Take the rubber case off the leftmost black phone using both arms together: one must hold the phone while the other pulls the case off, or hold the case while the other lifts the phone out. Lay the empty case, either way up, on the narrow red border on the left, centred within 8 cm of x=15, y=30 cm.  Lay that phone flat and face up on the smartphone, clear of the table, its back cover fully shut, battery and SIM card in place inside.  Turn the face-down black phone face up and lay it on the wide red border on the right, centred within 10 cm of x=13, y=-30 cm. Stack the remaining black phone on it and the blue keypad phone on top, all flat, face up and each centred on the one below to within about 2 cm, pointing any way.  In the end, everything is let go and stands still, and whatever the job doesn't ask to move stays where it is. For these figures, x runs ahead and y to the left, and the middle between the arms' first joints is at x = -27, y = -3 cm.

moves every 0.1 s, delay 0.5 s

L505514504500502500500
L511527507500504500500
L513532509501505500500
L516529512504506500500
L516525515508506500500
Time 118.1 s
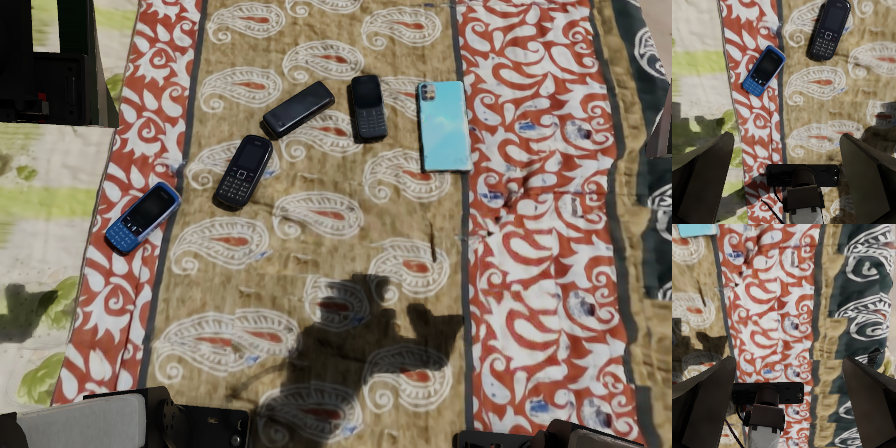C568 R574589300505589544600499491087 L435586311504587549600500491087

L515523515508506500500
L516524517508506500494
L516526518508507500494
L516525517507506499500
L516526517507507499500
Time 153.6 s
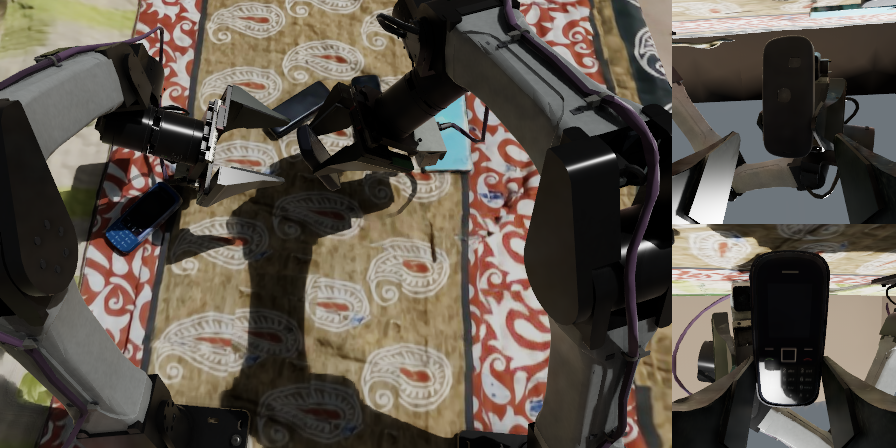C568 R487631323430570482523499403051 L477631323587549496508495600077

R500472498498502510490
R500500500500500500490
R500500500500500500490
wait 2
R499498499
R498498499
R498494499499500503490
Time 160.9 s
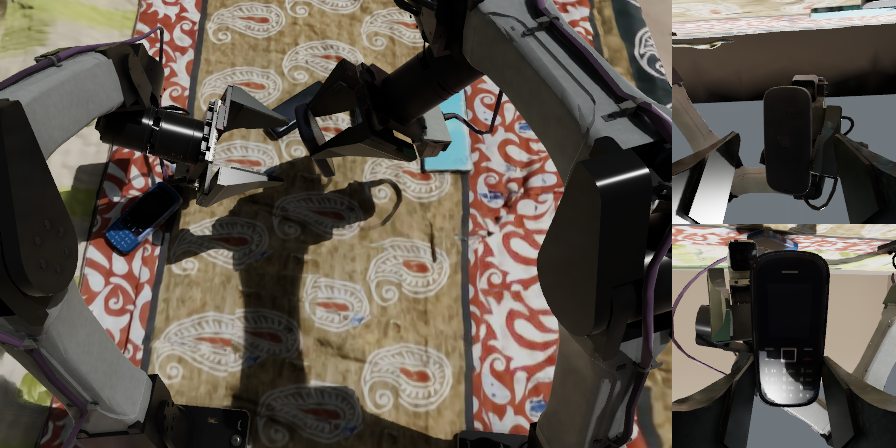C568 R487619322425563483522499402051 L477631323587550496508495600077

R499488501 L512499498
R499490501 L522498498500501497500
R500495500 L527494500502500497500
L525490503503499496500
L521486505504498496500
L517484507505497496500
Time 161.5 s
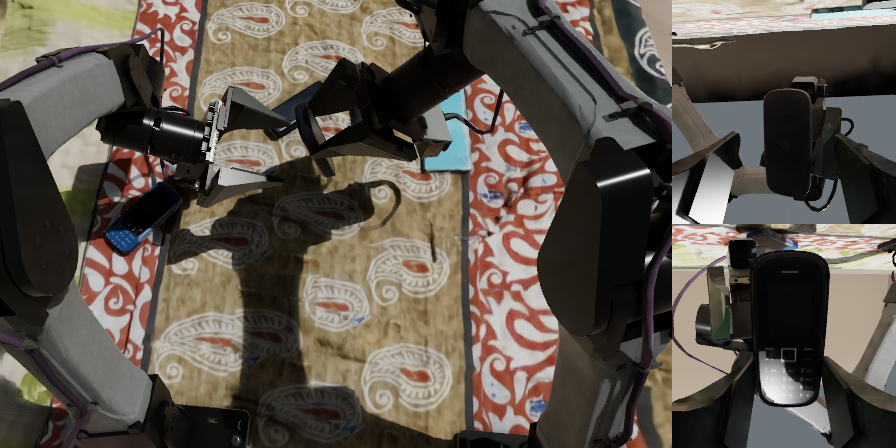C568 R487618322425563483522499402051 L478632323587550495508496600077

L515485507504497496500
L513486506504498496500
L512486506504498496500
L508487505504499496500
L508486504504499496500
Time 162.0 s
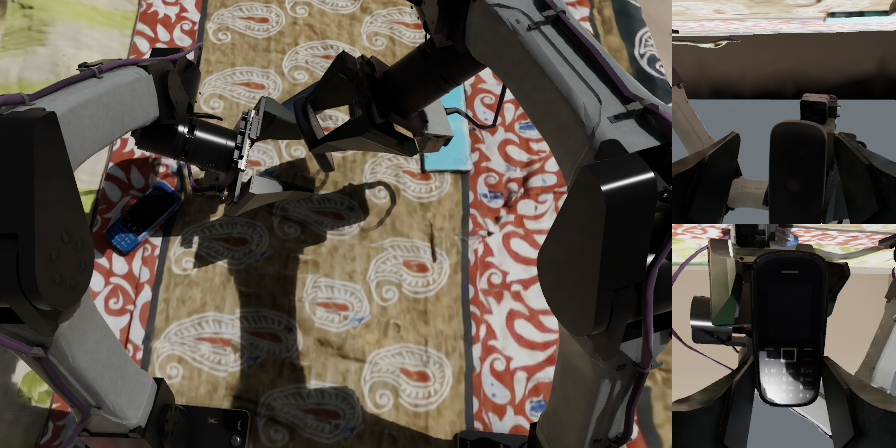C568 R487616322424563483522499402051 L487633321586549491511499599077

L509485504504499496500
L510485503504499496500
L509485503505499496500
L506486504505499496500
L503487504505499497500
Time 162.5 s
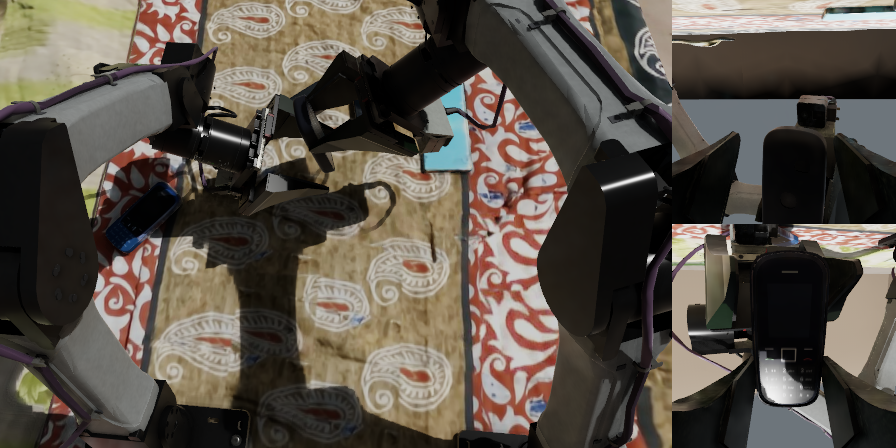C568 R487616322424563483522499402051 L491633321587549492509499600077

L502487504504500497500
L502487503504500497500
L502487503504500497500
L502487503504500497500
L502487503504500497500
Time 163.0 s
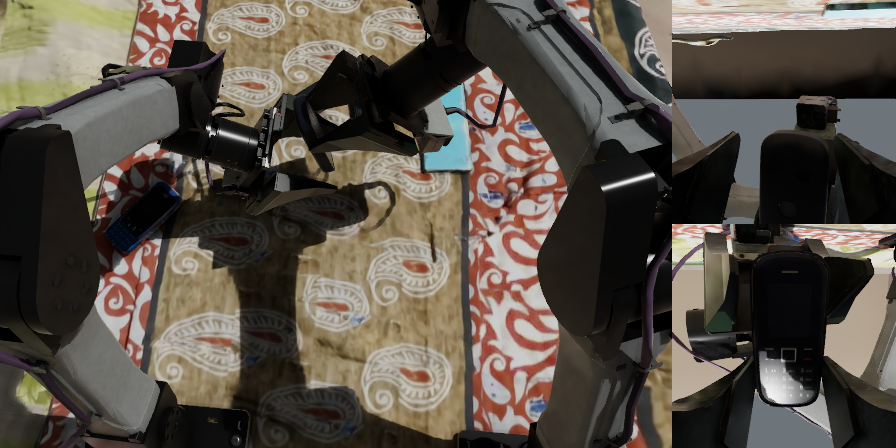C568 R487616322424563483522499402051 L493632321587549493509499600077

L502487503504500497500
L502488503504500497500
L502490503504500497500
L501494503503500498500
L501497502
L500497502
L500498502
L500498502
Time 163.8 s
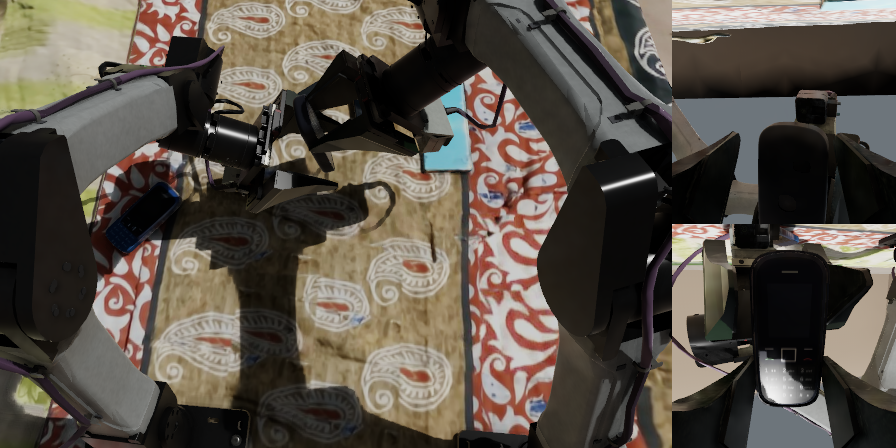C568 R487616322424563483522499402051 L494630321588548494508497600077

L500498502
L500498502
L500498501
L500498502
L500498501
L500498501
L500498501
L500498502501500499460
L500498502501500499460
L500498501501500500460
L500499501501500500460
L500499501501500500460
L500499501501500500460
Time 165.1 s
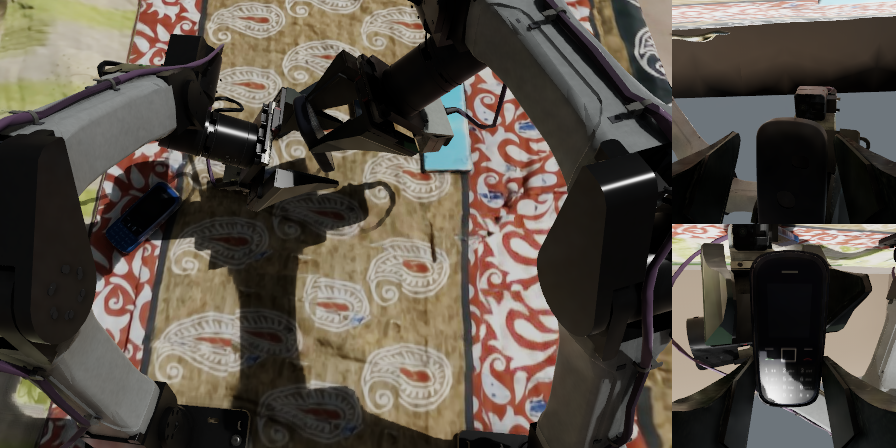C568 R487616322424563483522499402051 L494630322588547494508496600069

R500501501501500500526
R500501501501500500526
R500501501501500500523
hold
hold
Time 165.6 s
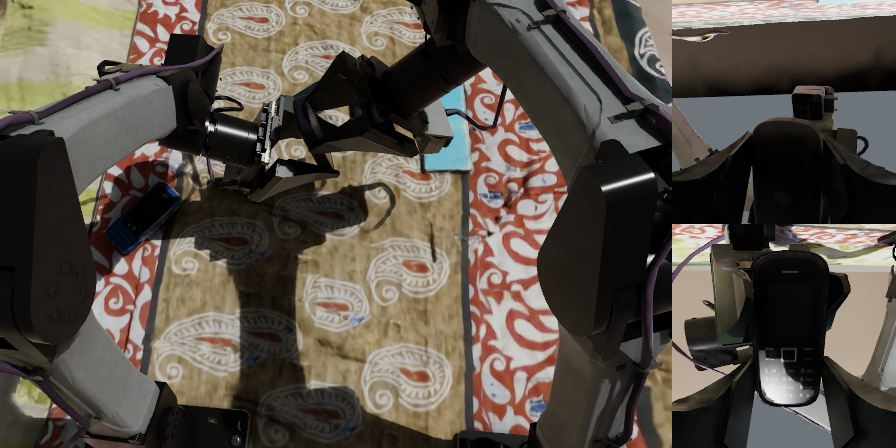C568 R487615322424563482522498402052 L494630322588547495508496600053

hold
hold
R499501501501500501500 L497498499500500502490
R499500500500500503500 L494498499499500504490
R497500499499500507500 L488498497498500509490
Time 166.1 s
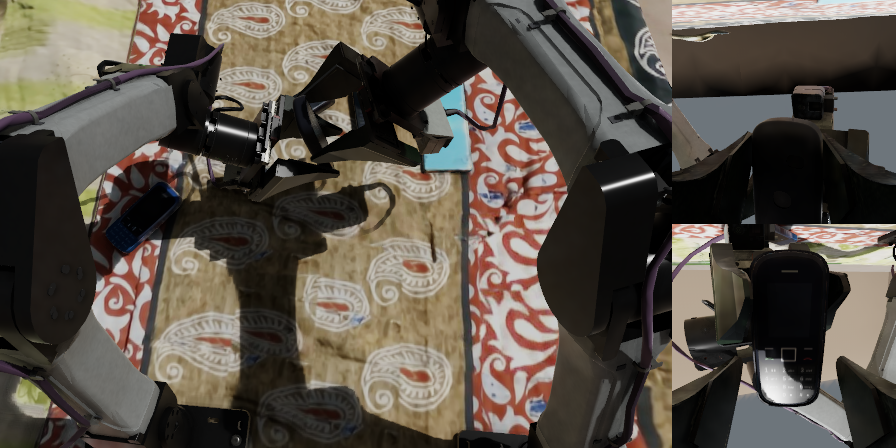C568 R487615322424563482522498402076 L494630322588547495508496600053

R496499498497500511500 L482497496496500513490
R495499496496500513500 L478497494495500516490
R495497497496500515500 L475498493494500518490
R495496498496500516500 L474500490493500519490
R496494499496500517500 L473501489492500519490
R496495499495500517500 L473501488492500519490
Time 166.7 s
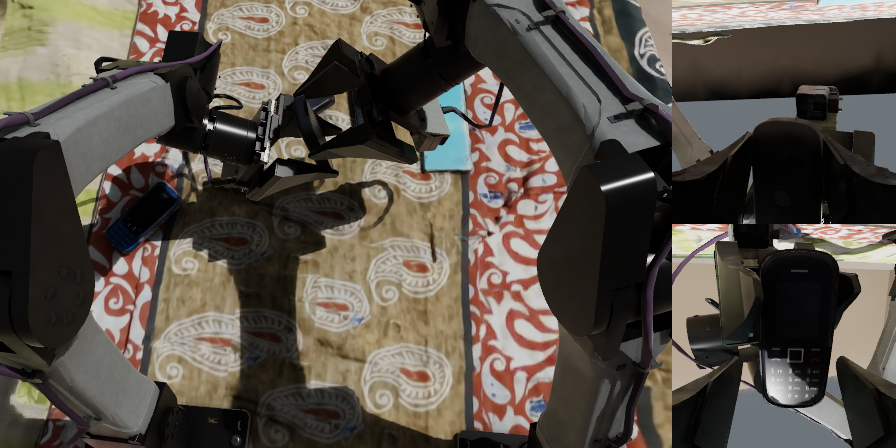C568 R486615323422560483522500402076 L493629322586550494509496600053

R497496499495500516500 L473501488492500519490
R498499500495501513500 L478501489493500515490
R499500500496501511500 L480501489493500513490
R499501500496501509500 L482501489493500512490
R499499500497500509500 L482501490493500512490
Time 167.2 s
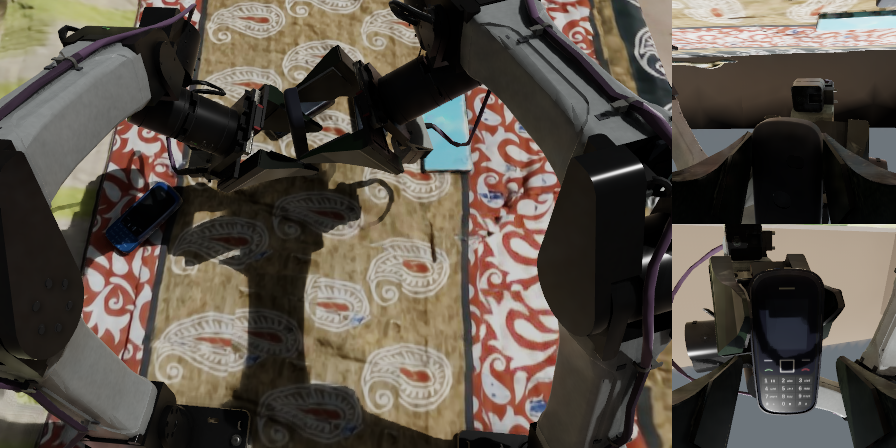C568 R484614321413545480523501403076 L487627321576565494509499600053

R499499500497500509500 L482500491494500511490
R499500499496500508500 L482499491494499511490
R499502498496500507500 L482499491494499511490
R499502498496500505500 L485499492495500509490
R500502498497500503500 L488499492495500506490
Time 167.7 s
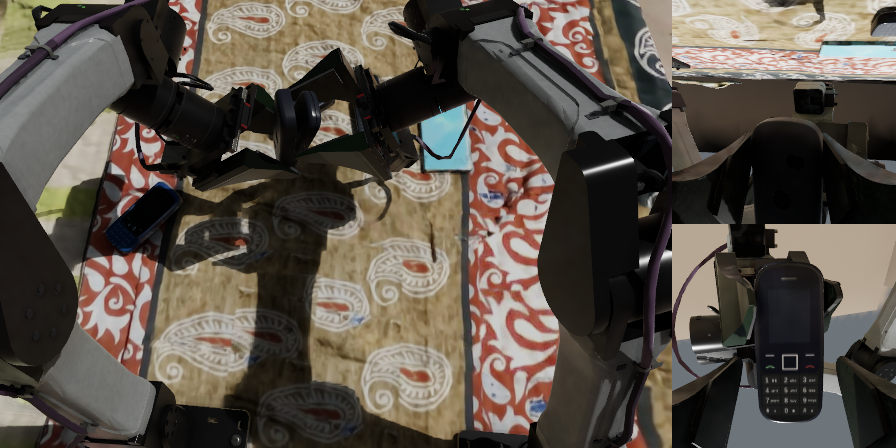C568 R482613321407532479522501402076 L481626320566575492508504600053

R500501498498500502500 L490500493495499505490
R501502498 L491500493495499504490
R501503497 L491500494495499503490
R501503497 L492499494495499503490
R501503497 L492500494496499503490
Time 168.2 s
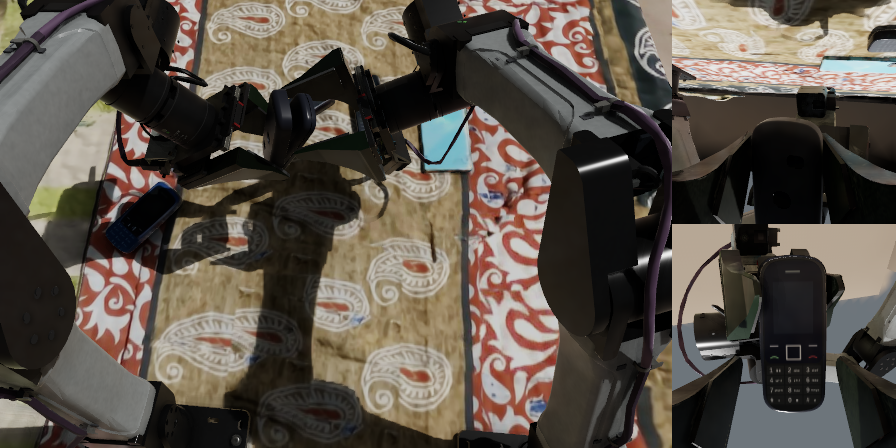C568 R482612322405524479522501402076 L478626319559580490508506600053

R501503497497500501500 L492499494496499503490
R501503497497500501500 L492500494496500503490
R501503496 L492500494496500503490
R501504496 L492500494496499503490
R501504496 L492500494496499503490
R501503497 L492500494496500503490
R500503497 L492501494495500503490
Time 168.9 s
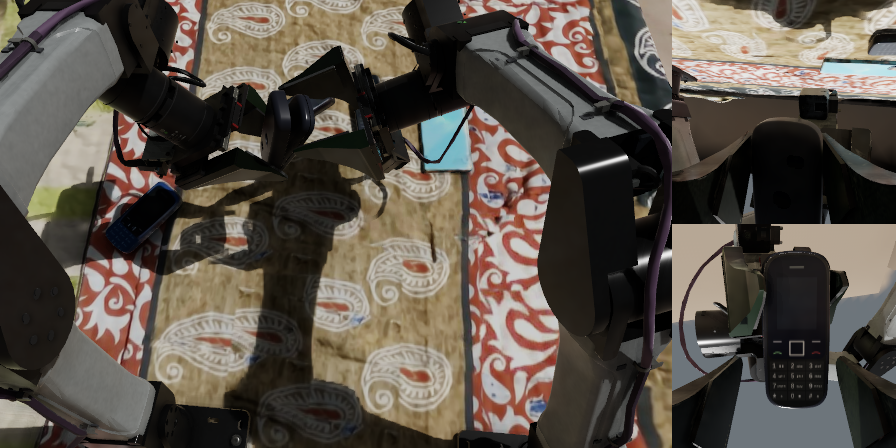C568 R482611322405523479522502402076 L478626319558581490507507599053

R500503496 L492501494495499503490
R501502496 L492501494495500503490
R501503496 L492501495496500503490
R501502496 L492501495496499503490
R501502496 L492501495496499503490
R501502497 L492501495496500503490
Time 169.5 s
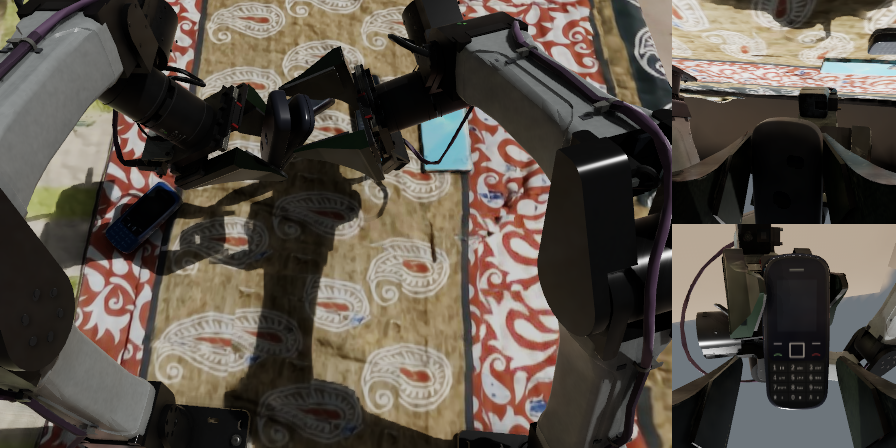C568 R482612322405523479521501402076 L478626319558581490507507600053

R501502496 L492501495496500503490
R501502496 L492501495496499503490
R501502496 L492501495496500503490
R501502496 L492501495496500503490
R500501498499500500460 L492501495496499503490
R500500500500500500460 L492501495496499503490
R500500501500500500460 L492501495496500503490
R501500502501500500460 L494501491495501503490
R501500502501500500460 L495501491495501503490
R501500502501500500460 L494501491495501503490
L494501491495501503490
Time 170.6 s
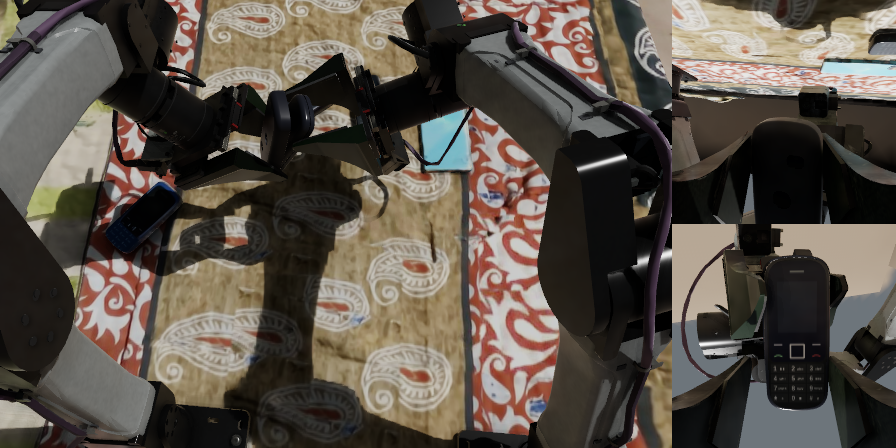C568 R482612322405523479522500402054 L477626319558581491506507600053

L494501491495501503490
L496501491494501504490
L497502491494501506490
L496503492494501506490
R500502501 L496504491493501506490
R500503500 L495505490493501505490
R500503500 L495505490493500505490
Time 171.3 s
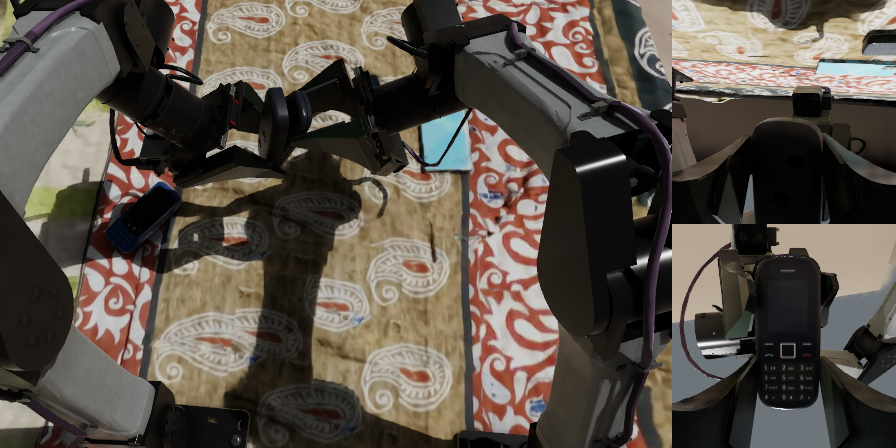C568 R481612322405522479522500402047 L477626320558581492506506600053

R500503500 L496505490493500505490
R500503500 L496505490493500504490
R500503500 L496505490493500504490
R500503500 L495505490493500505490
R500503500 L496505490493500505490
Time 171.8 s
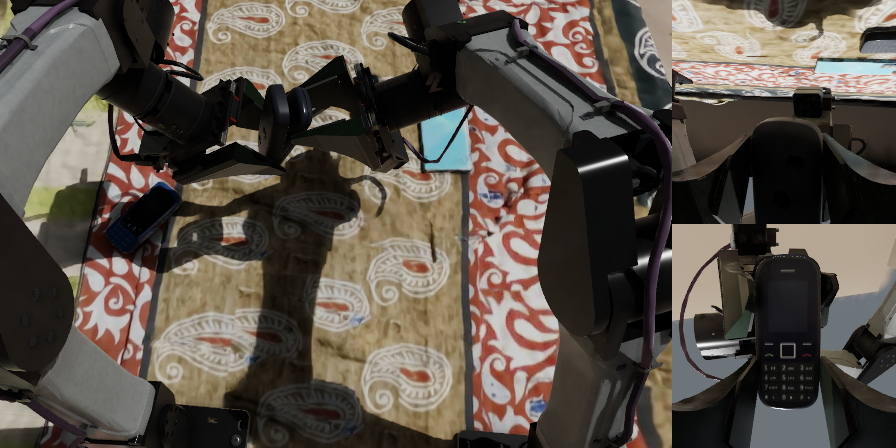C568 R482611322405522479522502402047 L477625320557582492506505600053

R500503500 L495505490493500504490
R500503500 L495505490493500504490
R500503500 L496505490493500505490
R500503500 L496505490493500504490
R500502500 L496509490493500504490
R501500500 L496514490493500505490
R501498500 L494520489493500504490
R501497500 L493524489493500504490
R501495501 L491527490493500505490
R501492501 L490526491494500505490
R501491502 L490523491494501505490
R501491502 L490523491494501505490
R502489502 L490524490494501505490
R502489501501500503490 L489526490493501505490
R502487501501500503490 L488527489493501505490
R502485502501500504490 L487525490493501506490
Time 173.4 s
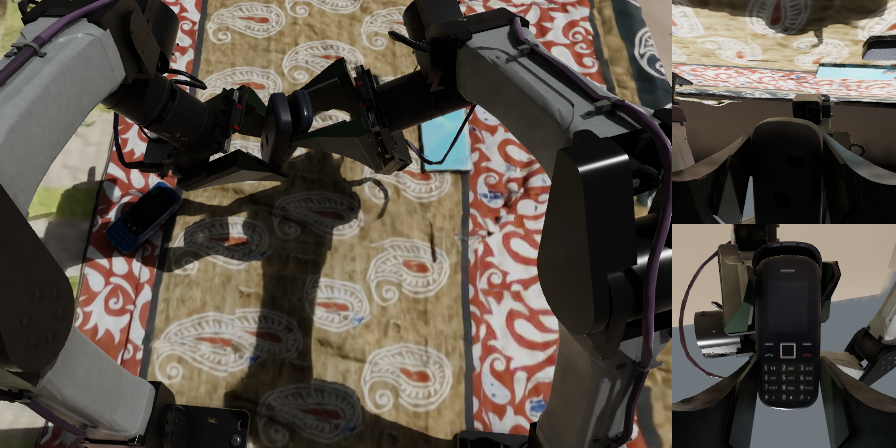C568 R482612322405525479522499402047 L477628320557582492506506600053

R501485502501500504490 L487525490493501506490
R501485502501500505490 L487524490493501507490
R501486502500501505490 L487524489493501507490
R501485502500500505490 L487523489493501507490
R501485501500500506490 L487523489492501507490
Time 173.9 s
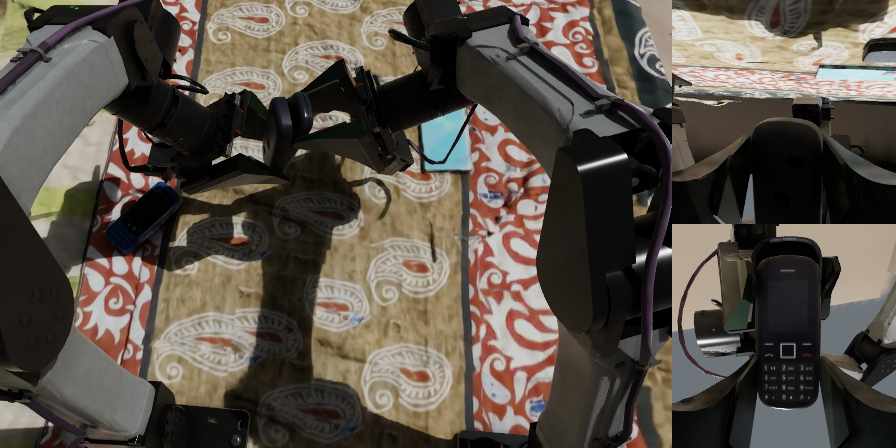C568 R482612322406527479522499402047 L478629320559581492506505600053

R501485501500500506490 L487523489492501508490
R501485501500500506490 L486523489492501508490
R501485501500500506490 L486523489492501508490
R501485501500500506490 L487522489492501507490
R501485501500500506490 L487522489492501507490
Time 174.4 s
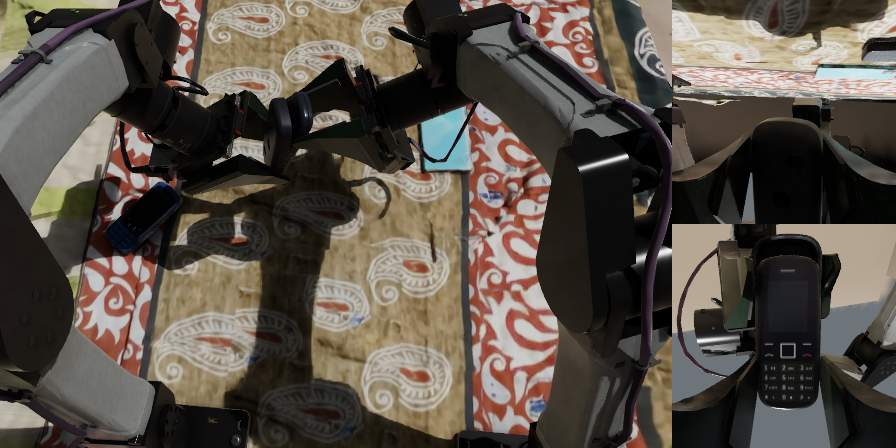C568 R482612322406528479522500402047 L478630320559580493506504600053

R501485501500500506490 L487522489492501507490
R501485501500500506490 L487522489492501507490
R500500500500500500490 L500500500500500500490
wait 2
L497503500
R499502499 L497504499
R499502499 L497504499
R499502499 L498503499
R499502499 L500501499500500500490
R499502499 L500500500
R499502499 L500501500
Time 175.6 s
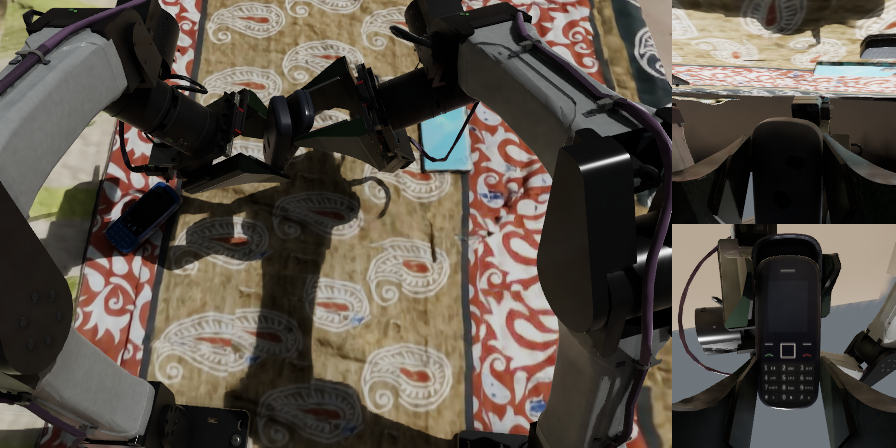C568 R482612322406527479522500402047 L478629320560580494505503600053

R499502499
R499502499
R499502499
R499502499
R499502499
R499502499
R499502500
R499502500
R499502500
R499502500
R499502500
R500502500
R500502500
R500502500
R500503499
R500502500
R500501500
R500500500500500500490
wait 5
R501497500 L501501499
R501494500 L502501499
R501493500 L502501499
R501491499 L502501499
R502488498 L501502499
R502488498 L501502498
R502489498 L501503498
R502490498500499503490 L500503498
R502490498500499503490 L500504498
R502491498500499504490 L500504498
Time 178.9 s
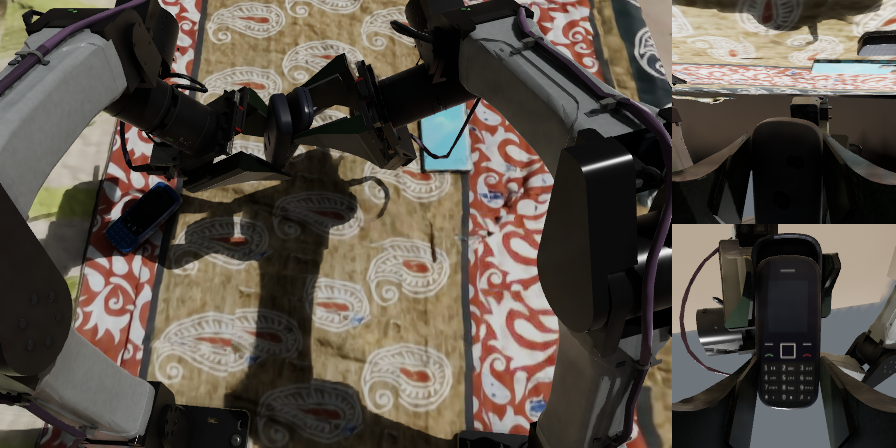C568 R482611322406529479522500402047 L478629321561579495504503600053

R502491498500499504490 L500505498
R502492498500499504490 L499505498499501503490
R502492498500500504490 L499505498499501503490
R501492498500500504490 L499505499499501503490
R501492498500499504490 L499505499499501503490
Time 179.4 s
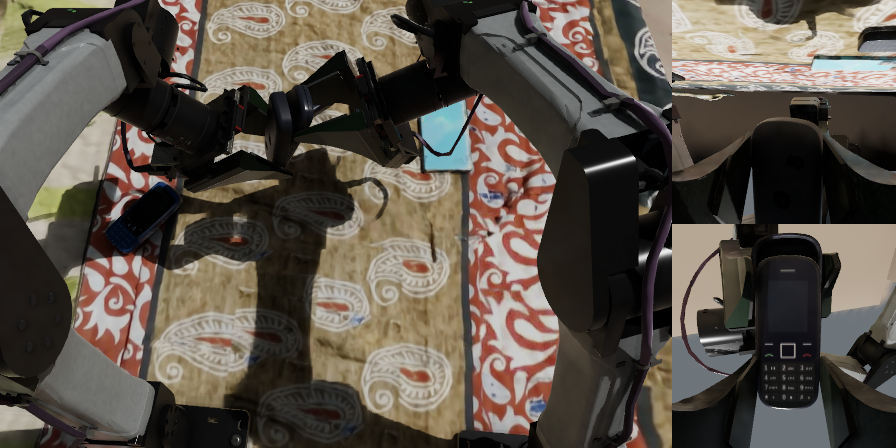C568 R483610322407530479522500402047 L479628321562578495504503600053

R501492498500499504490 L499505498499501503490
R501492498500499504490 L499505498499501503490
R501492498500499504490 L499505499499501503490
R501492498500499504490 L499505499499501503490
R501492498500499504490 L499505499499501503490
R502489498500500504490 L500506499499501503490
R502486498500500504490 L501506499499501503490
R502485499500500504490 L501506500499501503490
R502485499500499504490 L501506500500501503490
R501485499501499504490 L500506500500501503490
R501486499501499505490 L499507500500501503490
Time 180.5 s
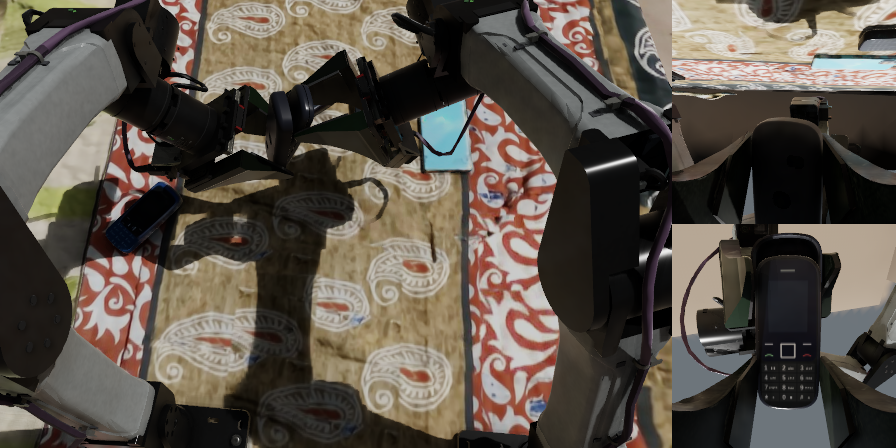C568 R483610322407530479522500402047 L479628321562578495504503600053

R500488499500499505490 L498508499499501504490
R500490498499500505490 L498508499499501504490
R499491498499500505490 L497508499499501504490
R500493498500500504490 L498508498499501504490
R500493498500500504490 L498508498499501504490
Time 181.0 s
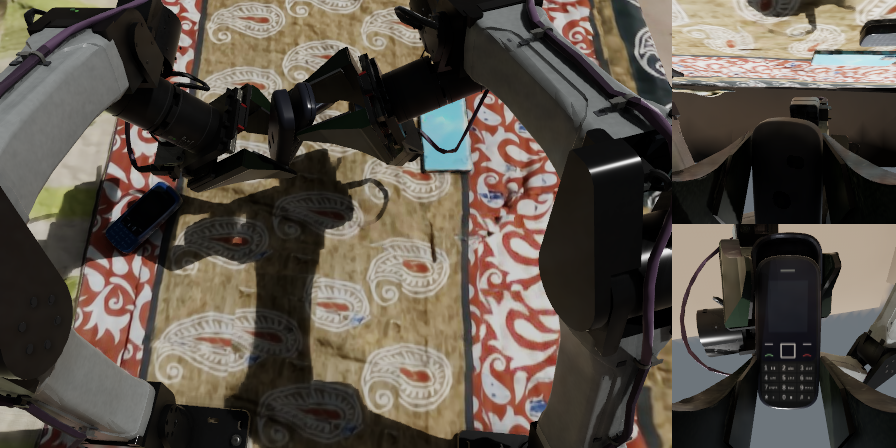C568 R484609322407532479522500402047 L480627321563577495504503600053

R500493498500500504490 L498508498499501504490
R500493498500500504490 L498508499499501503490
R499493498500500504490 L498508499499501503490
R500494498500500504490 L498507498499501503490
R500493498500500504490 L498507498499501503490
R500493498500500504490 L498507499499501503490
R500493498500500503490 L498507498499501503490
R500493498500500503490 L498507499499501503490
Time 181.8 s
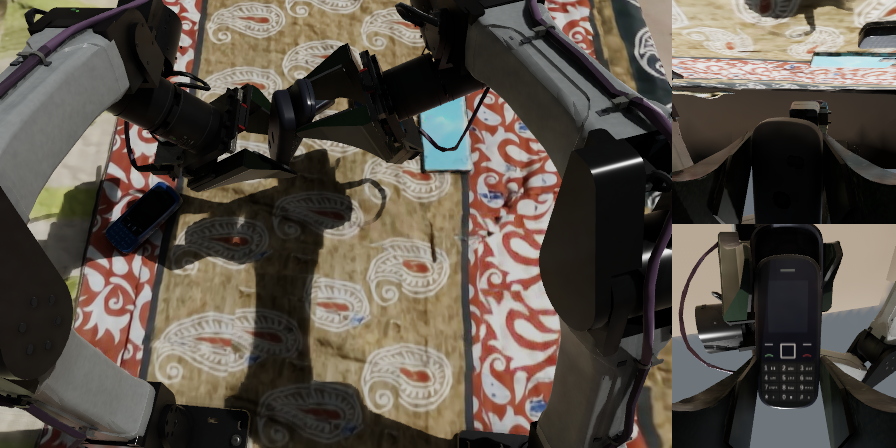C568 R484608323407530479522500402047 L480628321562578496504503600053

R500493498500499503490 L498507498499501503490
R500493498500500503490 L499506499499501503490
R500493498500500503490 L499506499
R500493498500500503490 L499506499
R500493498500500503490 L499506499
R500490498500500503490 L500506499
R501487498500500503490 L501506499
R502484498500499503490 L501506499
R501484498500499503490 L501506499
R501484498500499503490 L500506499
R499485498500499504490 L499507500
R499485499501499504490 L498507500
R499485499501499504490 L498507500
R499485499501499504490 L498507500
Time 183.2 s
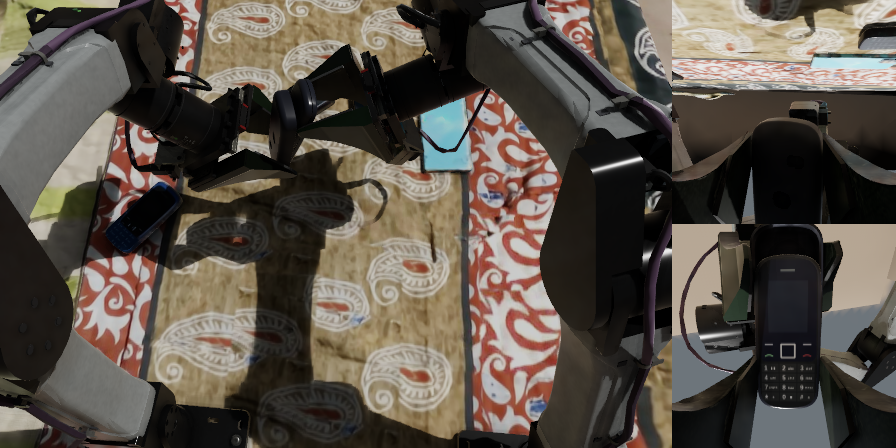C568 R484608323407530479521500402047 L480628321562578495504503600053

R499485499501499504490 L498507500
R499485499501499504490 L498507500
R498485499501499504490 L498507500
R499486499501499504490 L497507500
R499487500500500504490 L496508500500501503490
R499487500500500505490 L496508500500501503490
R499489500500500504490 L496508500499501503490
R499489500500500504490 L496508500499501503490
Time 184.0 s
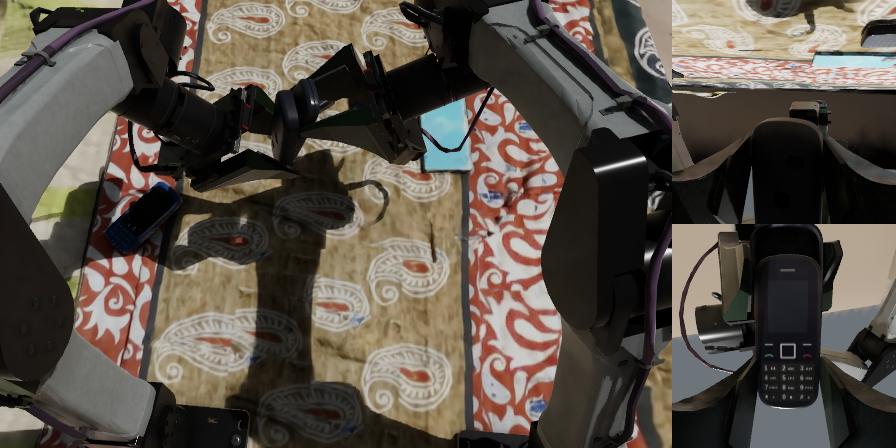C568 R485608322407531479521499402047 L481627321563578495504503600053

R499489500500500504490 L496508500499501503490
R499489500500500504490 L496508500499501503490
R499489500500500504490 L496508500499501503490
R499489500500500504490 L497507500500501503490
R499489500500500504490 L497507500500501503490
R499489500500500504490 L497507500500501503490
R499489500500500504490 L497507500500501503490
R499490500500500504490 L497507500499501503490
R499490500500500504490 L497507500499501503490
R499490500500500504490 L497507500499501503490
R500490500500500504490 L497507500499501503490
R499490500500500504490 L497507499499501503490
R499490500500500504490 L496507499499501503490
R500490499500500504490 L497508499499501503490
R500490500500500504490 L497507499499501503490
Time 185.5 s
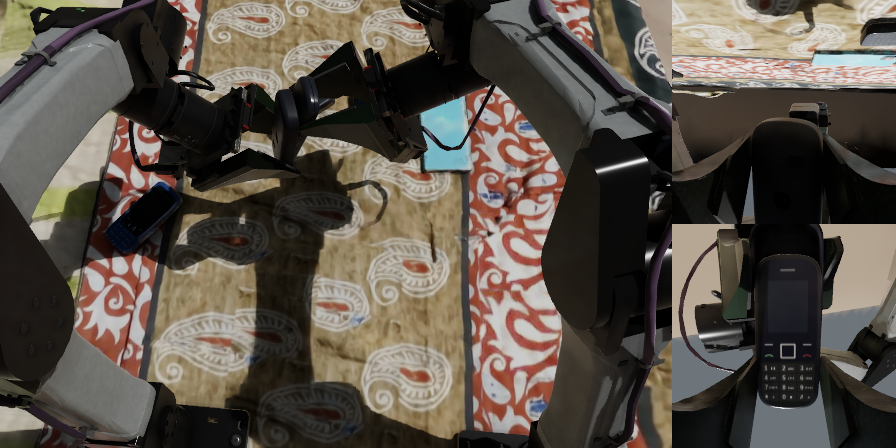C568 R485607323407531480521499402047 L481627321563578495504503600053

R500491499500500504490 L497507499499501503490
R502488500500500504490 L495509499499501503490
R504487500500500504490 L494511499499501503490
R504486500500499504490 L494512499499501503490
R503486499501499505490 L493512499499501503490
R502488499500499506490 L492513499499501504490
R502492499499499506490 L491515498499501505490
R502493499499499505490 L491515497498500506490
R502493499499500505490 L491515497498500506490
R502495499498500505490 L491514497498500505490
R502497499498500504490 L492514497497500505490
R502497499498500504490 L492514497497500505490
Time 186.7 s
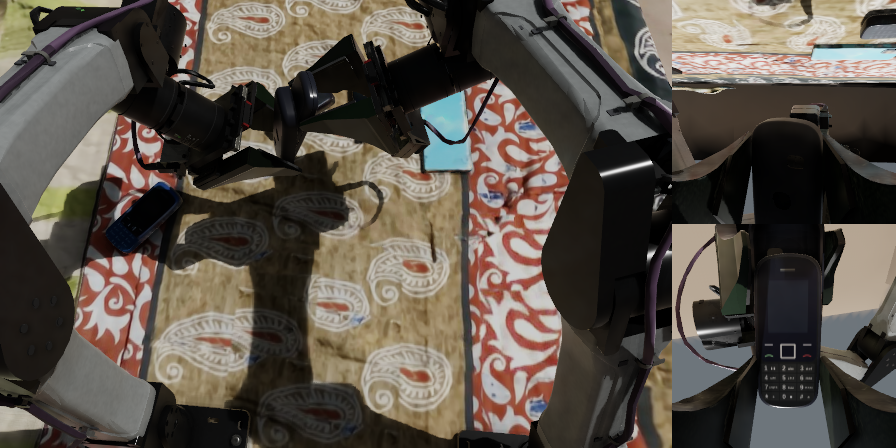C568 R485605323408532480522500402048 L482626321564576496505501600053

R502498499498500504490 L492514497497500505490
R502498499498500504490 L492514497497500505490
R502498499498500504490 L492514497497500505490
R502498499498500504490 L492513497497500505490
R502498499498500504490 L492513497497500505490
R502498499498500504490 L492513497497500505490
R502498499498500504490 L492513497497500505490
R502498499498500504490 L492513497497500505490
R503497499499500500490 L482513495497500505490
R504496500500500496490 L472513493497500505490
R506493500502500489490 L459513490498501505490
R508492501502500482490 L446514488499502507490
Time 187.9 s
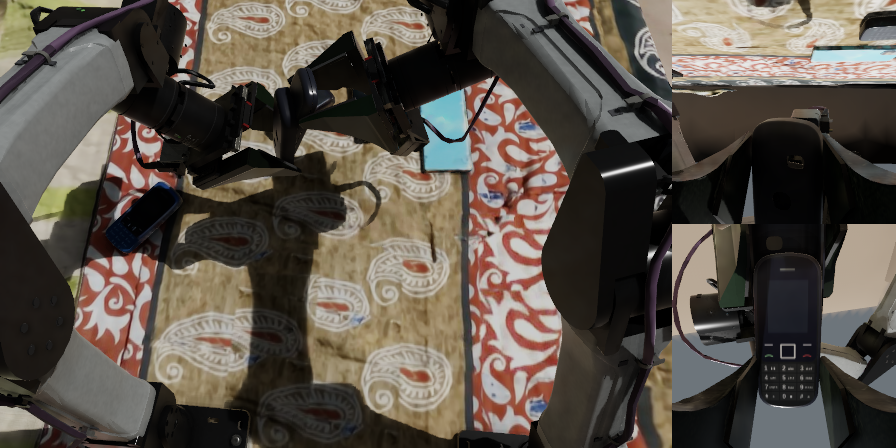C568 R485604323407531479522501402047 L481627321564577496505501600053

R510499501502501481490 L449514488498502507490
R512516500502500474490 L462509492501507507490
R513534499501500466490 L478498498506511504490
R516543502506498462490 L485492506511514504490
R520556506509497461490 L484488514514515504490
R524573510510494461490 L483487517515515505490
R521577511506495466490 L489487512511510502490
